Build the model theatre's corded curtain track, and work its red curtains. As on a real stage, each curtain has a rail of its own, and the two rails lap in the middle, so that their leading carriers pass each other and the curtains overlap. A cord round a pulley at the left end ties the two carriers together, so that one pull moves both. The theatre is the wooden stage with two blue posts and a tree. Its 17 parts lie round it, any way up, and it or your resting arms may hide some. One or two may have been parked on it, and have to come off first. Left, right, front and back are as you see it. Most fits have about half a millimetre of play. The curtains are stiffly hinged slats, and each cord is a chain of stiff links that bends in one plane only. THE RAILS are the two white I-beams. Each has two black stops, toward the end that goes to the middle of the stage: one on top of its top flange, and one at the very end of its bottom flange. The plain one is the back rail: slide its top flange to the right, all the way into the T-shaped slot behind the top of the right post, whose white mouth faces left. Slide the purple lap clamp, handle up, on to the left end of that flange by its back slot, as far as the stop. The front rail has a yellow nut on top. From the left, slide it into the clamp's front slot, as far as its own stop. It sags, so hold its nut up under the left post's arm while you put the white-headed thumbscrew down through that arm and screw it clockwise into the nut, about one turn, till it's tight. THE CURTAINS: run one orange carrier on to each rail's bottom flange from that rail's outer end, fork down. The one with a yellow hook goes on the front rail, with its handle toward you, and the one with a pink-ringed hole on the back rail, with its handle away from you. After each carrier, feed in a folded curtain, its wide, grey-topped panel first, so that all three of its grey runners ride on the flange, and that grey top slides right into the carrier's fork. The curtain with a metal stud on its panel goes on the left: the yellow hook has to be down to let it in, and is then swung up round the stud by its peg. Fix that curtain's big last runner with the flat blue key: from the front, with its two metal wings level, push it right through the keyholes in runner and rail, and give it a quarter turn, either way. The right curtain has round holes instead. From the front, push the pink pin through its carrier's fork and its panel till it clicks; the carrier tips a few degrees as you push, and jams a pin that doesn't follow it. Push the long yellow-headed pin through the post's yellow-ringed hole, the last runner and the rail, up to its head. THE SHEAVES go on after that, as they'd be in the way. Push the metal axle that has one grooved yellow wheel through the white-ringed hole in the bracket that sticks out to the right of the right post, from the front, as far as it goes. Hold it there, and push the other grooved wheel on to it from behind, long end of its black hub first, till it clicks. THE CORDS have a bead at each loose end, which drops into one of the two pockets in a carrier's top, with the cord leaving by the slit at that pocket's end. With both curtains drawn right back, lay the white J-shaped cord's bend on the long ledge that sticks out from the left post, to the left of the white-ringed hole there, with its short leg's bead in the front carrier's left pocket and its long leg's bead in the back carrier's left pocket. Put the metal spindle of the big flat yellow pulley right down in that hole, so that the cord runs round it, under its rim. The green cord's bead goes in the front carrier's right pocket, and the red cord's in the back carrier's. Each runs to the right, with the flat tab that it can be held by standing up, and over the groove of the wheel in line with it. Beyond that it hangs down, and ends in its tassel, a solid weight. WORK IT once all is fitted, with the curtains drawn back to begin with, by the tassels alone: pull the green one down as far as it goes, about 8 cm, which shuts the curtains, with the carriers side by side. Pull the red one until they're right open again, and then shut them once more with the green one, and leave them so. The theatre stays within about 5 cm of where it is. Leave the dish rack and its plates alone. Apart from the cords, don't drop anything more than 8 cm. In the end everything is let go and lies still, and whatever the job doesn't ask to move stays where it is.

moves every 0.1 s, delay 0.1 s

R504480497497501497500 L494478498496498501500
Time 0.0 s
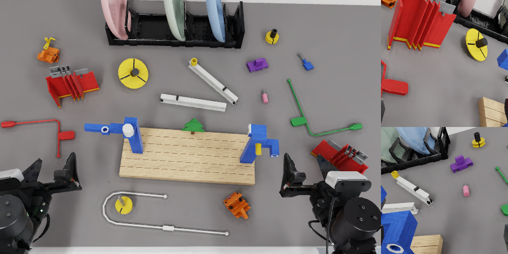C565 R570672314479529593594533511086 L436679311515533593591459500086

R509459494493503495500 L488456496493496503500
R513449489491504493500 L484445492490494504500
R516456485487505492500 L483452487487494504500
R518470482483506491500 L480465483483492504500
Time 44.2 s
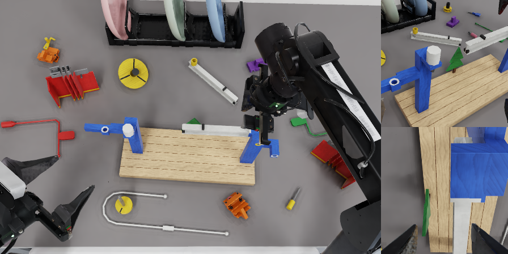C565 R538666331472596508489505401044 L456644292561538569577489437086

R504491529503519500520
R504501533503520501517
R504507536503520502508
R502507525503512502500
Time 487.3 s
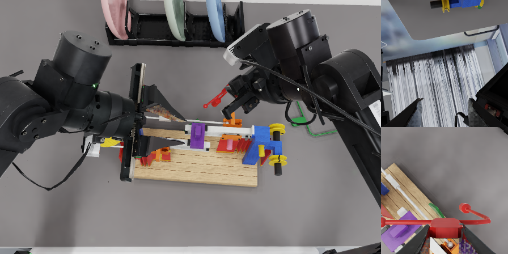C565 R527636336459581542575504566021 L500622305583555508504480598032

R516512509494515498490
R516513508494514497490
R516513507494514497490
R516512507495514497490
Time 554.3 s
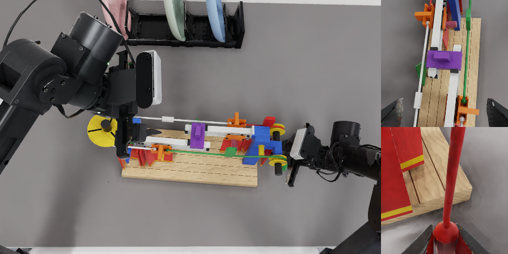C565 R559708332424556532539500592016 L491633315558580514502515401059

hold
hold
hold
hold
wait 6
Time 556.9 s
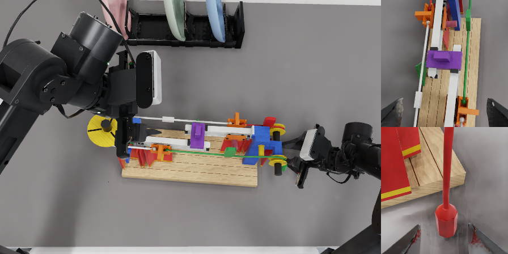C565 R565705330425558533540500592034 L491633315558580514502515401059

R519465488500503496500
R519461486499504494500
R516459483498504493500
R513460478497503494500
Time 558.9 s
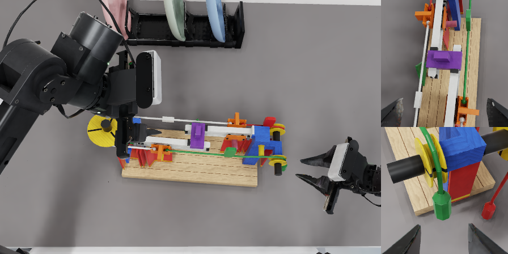C565 R569680310431564533543500590034 L491633315558580514502515401059

R497497499
R498498499
R499499500
R499499500
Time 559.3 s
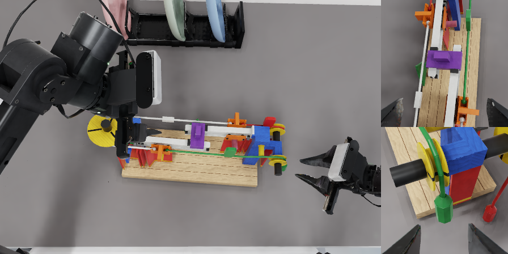C565 R568680310430563533543501590034 L491633315558580514502515401059

hold
R493505503
R488510506
R488512508
R494507507
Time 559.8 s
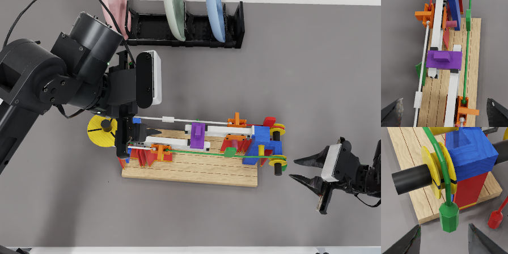C565 R565682311429563532541500591034 L491633315558580514502515401059

R496505506
R495506505
R495506505
R496506506
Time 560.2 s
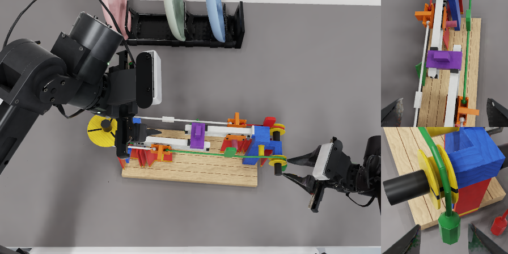C565 R562684312429563532542501591034 L491633315558580514502515401059

R497506505
R497506505
R497506505
R500504504
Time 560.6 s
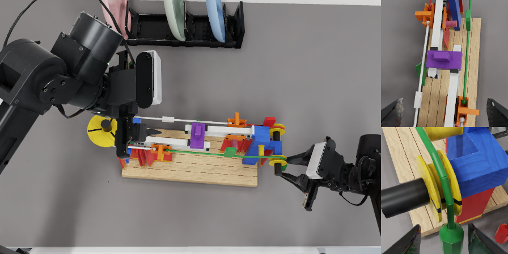C565 R560686313429562532542501591034 L491633315558580514502515401059

R502502503
R502502502
R502502502
R502502502
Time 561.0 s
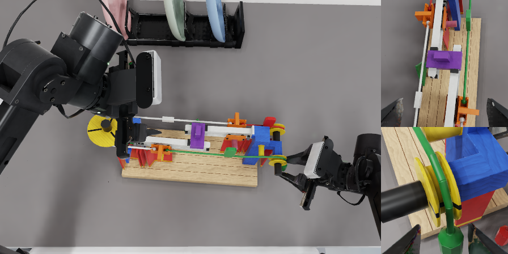C565 R559686314429562532542501591034 L491633315558580514502515401059

R502502502
R502501501
hold
hold
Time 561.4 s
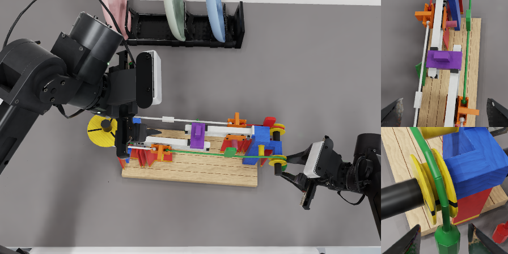C565 R560687314430563533543501590034 L491633315558580514502515401059

hold
R500500500500500501466
R500500500500500501466
R500500500500500501480
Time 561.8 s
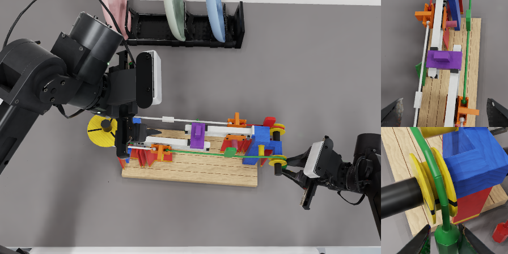C565 R560687314430563532543501590018 L491633315558580514502515401059

R500499501501500500485
R500499501501500500485
R500500501501500500486
hold
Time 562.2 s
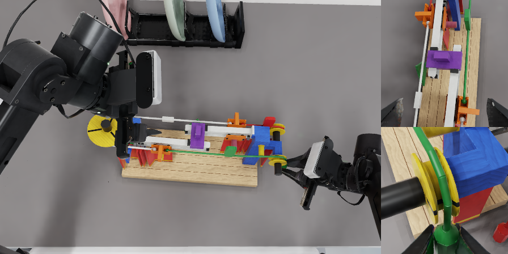C565 R559687314429563533543501591016 L491633315558580514502515401059

hold
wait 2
R499507501
R497515500
R498521500
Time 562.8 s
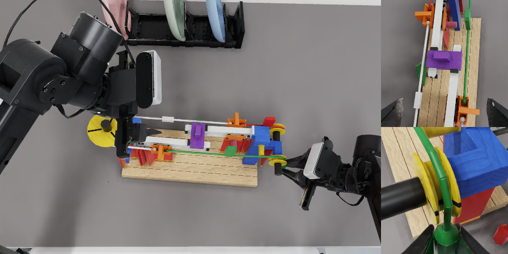C565 R559688314428561533543500591016 L491633315558580514502515401059

R499524500
R500528500498501498490
R502530500498501497490
R504521500498501496490
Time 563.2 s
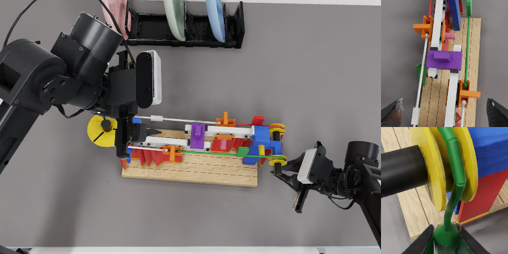C565 R557695314427559534542500591016 L491633315558580514502515401059

R505519500498501496490
R504522499497502496490
R505524499497502495490
R505518498497502495490
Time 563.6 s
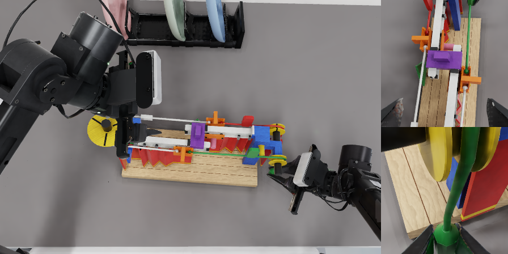C565 R557700314426558534541499591016 L491633315558580514502515401059

R505516498496502496490
R505516498496502496490
R505517497496502496490
R506515497496502495490
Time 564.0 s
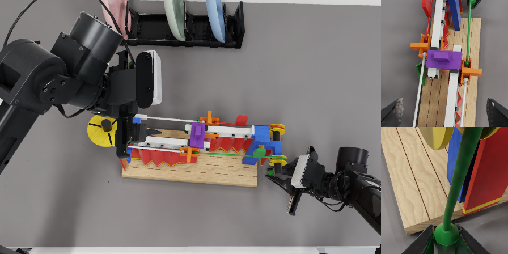C565 R557703315426558534541499591016 L491633315558580514502515401059

R506515497496502495490
R506516497496502495490
R505517497496502495490
R505514497496502495490
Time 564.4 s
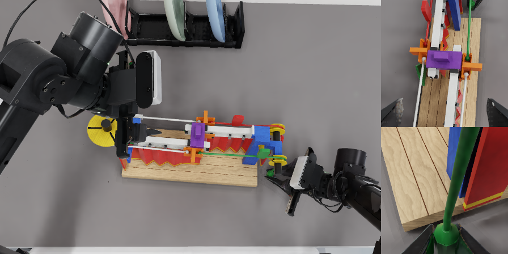C565 R557705315426558534541499591016 L491633315558580514502515401059

R505511497495502495490
R505510497495502496490
R505510496495502496490
R505509497495502495490
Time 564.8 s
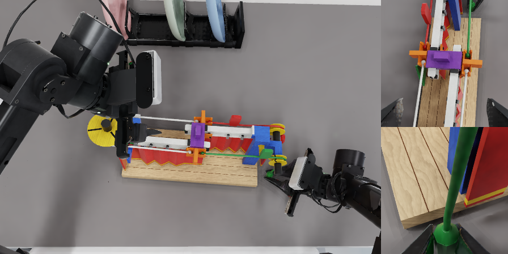C565 R557706315426558534540499591016 L491633315558580514502515401059

R506509497496502495490
R505509498496502496490
R504506498497502497490
R504504499498502497490
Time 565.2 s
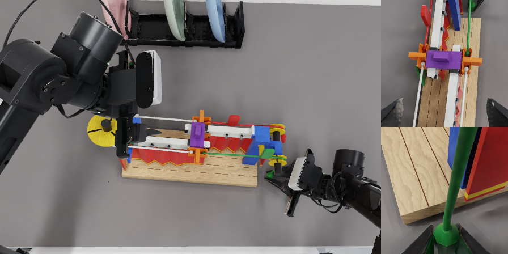C565 R557707314427560533541499591016 L491633315558580514502515401059

R503504499498502498490
R502504499498502499490
R501503499
R502503499
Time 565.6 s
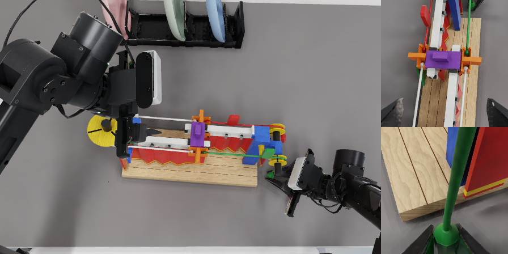C565 R557707314428561534541499591016 L491633315558580514502515401059

R501503498
R501503498
R501503499
R502503499
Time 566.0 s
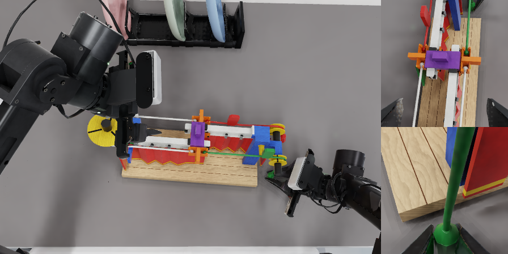C565 R558707314428561534542499591016 L491633315558580514502515401059

R501503498
R501503499
R502503499
R502503499
R501503499
R502503499498500499526
R502503499498500499526
R498499499500499501519
R495492502504498503500
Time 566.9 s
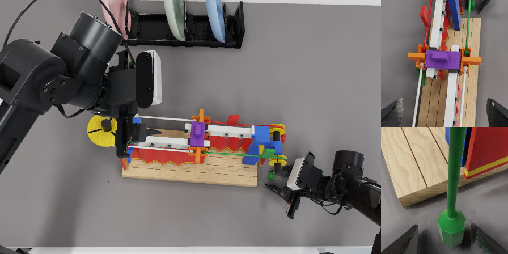C565 R559711313431565532544503590039 L491633315558580514502515401059

R495493503504498503500
R495493502504498504500
R494493501503498504500
R500489498503498504500
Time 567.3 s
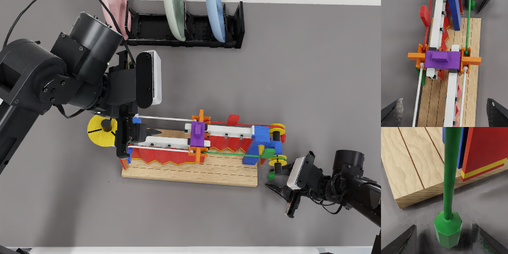C565 R559710314431565533544502590040 L491633315558580514502515401059

R507485496503499503500
R512482495
R513480494502499500500
R514474495502501499500
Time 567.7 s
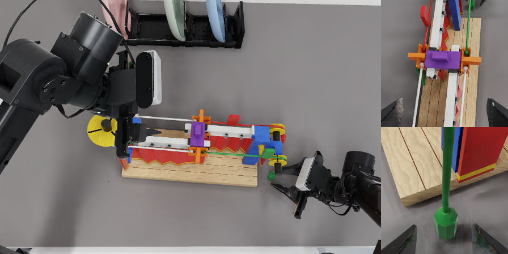C565 R562705313430562534544500590040 L491633315558580514502515401059

R514468496502502498500
R512460498502504496510
R510455498502506494510
R508453494501508493511
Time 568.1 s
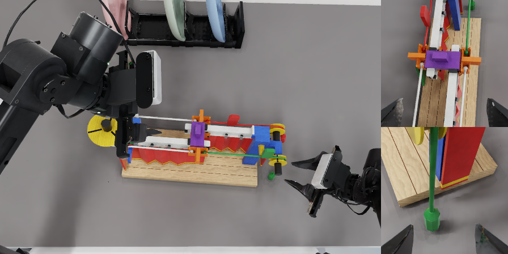C565 R568692313434564540547493588047 L491633315558580514502515401059

R506453490501509494506
R502454484501509494508
R500455480501510494506
R499474486499507497500
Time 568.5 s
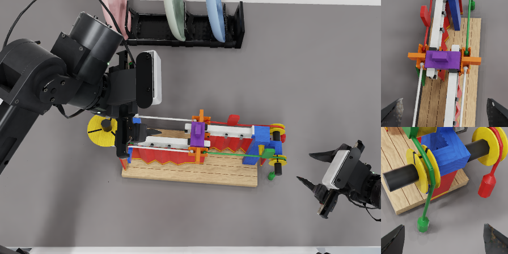C565 R570673309445567550555483582058 L491633315558580514502515401059

R500492494498504500500
hold
hold
hold
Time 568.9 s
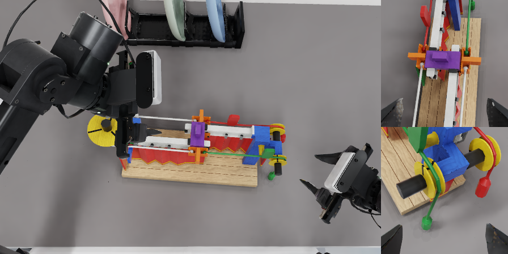C565 R569669307448568552558483580060 L491633315558580514502515401059

hold
hold
hold
hold
hold
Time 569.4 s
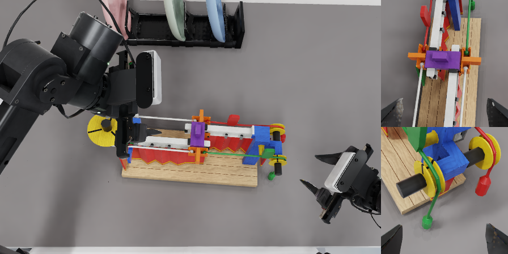C565 R570669306449568552558484580060 L491633315558580514502515401059

hold
hold
hold
hold
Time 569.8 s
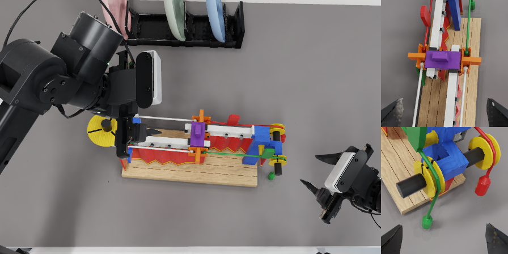C565 R570669306449568552558483580060 L491633315558580514502515401059

hold
hold
hold
hold
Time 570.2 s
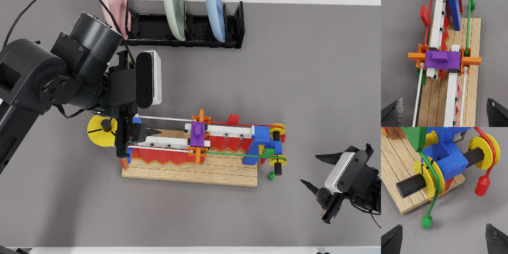C565 R570669306449568552558483579060 L491633315558580514502515401059

done
